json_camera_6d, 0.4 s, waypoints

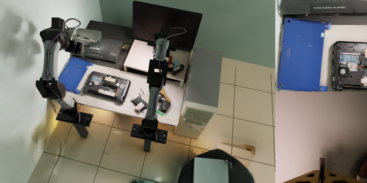R 144 -217 1473, 2 28 96, 100 9 -4, 3. L -364 -239 1276, 11 5 99, 98 18 -12, 94. Camera 1284, 0 -51 -86
{"right": {"position": [0.144, -0.217, 1.473], "rotation": [0.096, -0.956, 0.279, 0.995, 0.088, -0.042], "gripper": 0.003}, "left": {"position": [-0.364, -0.239, 1.276], "rotation": [0.189, -0.982, 0.032, 0.975, 0.183, -0.122], "gripper": 0.094}}

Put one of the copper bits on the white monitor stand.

{"right": {"position": [0.145, -0.217, 1.502], "rotation": [0.113, -0.946, 0.303, 0.993, 0.102, -0.053], "gripper": 0.000}, "left": {"position": [-0.364, -0.239, 1.276], "rotation": [0.189, -0.982, 0.032, 0.975, 0.183, -0.122], "gripper": 0.094}}
